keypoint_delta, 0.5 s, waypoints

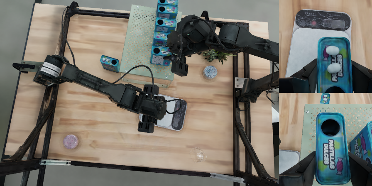R 110 750 311, -62 77 10, 16 0 99, 36. L 77 889 109, 49 87 -6, -14 1 -99, 35. Camera 1010, 1 98 21, 100 -1 0

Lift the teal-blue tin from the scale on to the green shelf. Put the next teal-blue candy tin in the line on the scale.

R501516519503500515498499491 L522509494503499511500499490
